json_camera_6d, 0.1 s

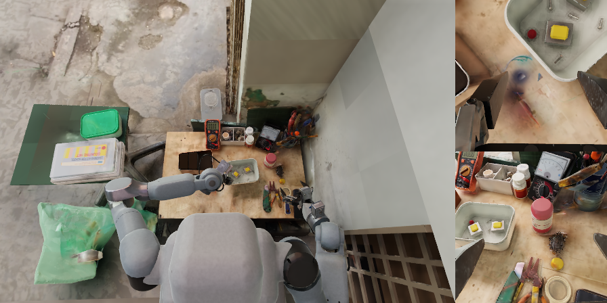R 291 153 1094, -27 -52 81, 95 -29 13, 101. L -11 130 1253, 19 5 98, 81 55 -18, 66. Camera 1337, 0 -35 -94
{"right": {"position": [0.291, 0.153, 1.094], "rotation": [-0.166, -0.807, -0.567, 0.950, -0.286, 0.128], "gripper": 0.101}, "left": {"position": [-0.011, 0.130, 1.253], "rotation": [0.549, -0.833, -0.066, 0.814, 0.551, -0.182], "gripper": 0.066}}

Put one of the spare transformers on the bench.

{"right": {"position": [0.291, 0.153, 1.094], "rotation": [-0.166, -0.807, -0.567, 0.950, -0.286, 0.128], "gripper": 0.101}, "left": {"position": [0.000, 0.118, 1.265], "rotation": [0.588, -0.809, -0.016, 0.794, 0.581, -0.177], "gripper": 0.060}}
